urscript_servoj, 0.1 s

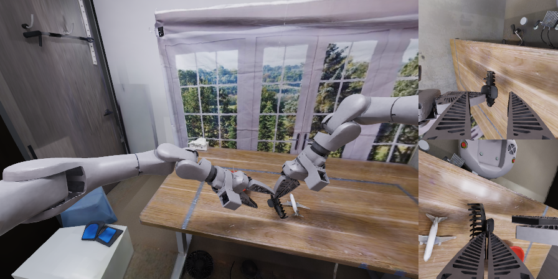R joints 60 -55 -125 -75 -46 63 5, 566 -239 125, 14 39 -91, -10 92 38, 3. L joints -22 37 89 -89 32 -31 -18, 534 -174 138, 13 -81 -57, 11 58 -81, 82. Base. Camera 41 26 616, 91 1 -42, 0 -100 -1
servoj([1.0482, -0.9563, -2.1742, -1.3037, -0.8082, 1.1078, 0.0813]) # right
rq_move(249) # right
servoj([-0.3894, 0.6424, 1.5472, -1.5506, 0.5509, -0.5490, -0.3104]) # left
rq_move(81) # left
set_base([0.000, 0.000, 0.0000])

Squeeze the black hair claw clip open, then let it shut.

servoj([1.0466, -0.9556, -2.1720, -1.3053, -0.8143, 1.1064, 0.0754]) # right
rq_move(255) # right
servoj([-0.3875, 0.6424, 1.5475, -1.5506, 0.5533, -0.5451, -0.3100]) # left
rq_move(78) # left
set_base([0.000, 0.000, 0.0005])
